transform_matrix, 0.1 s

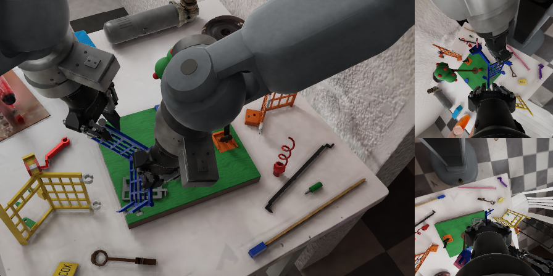R 408 99 202, 17 23 -96, 16 95 26, 5. L 495 127 258, 7 -28 -96, -67 70 -25, 22. Camera 66 184 845, 51 -28 -81, -38 -92 8
right matrix: -0.972 0.160 0.173 0.408 0.197 0.953 0.228 0.099 -0.128 0.256 -0.958 0.202; gripper: 0.005
left matrix: -0.740 -0.669 0.072 0.495 -0.659 0.699 -0.278 0.127 0.135 -0.253 -0.958 0.258; gripper: 0.022

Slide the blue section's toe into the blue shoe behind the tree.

right matrix: -0.972 0.160 0.172 0.408 0.197 0.954 0.228 0.099 -0.127 0.255 -0.958 0.202; gripper: 0.000
left matrix: -0.745 -0.663 0.070 0.493 -0.653 0.704 -0.278 0.124 0.135 -0.253 -0.958 0.255; gripper: 0.000
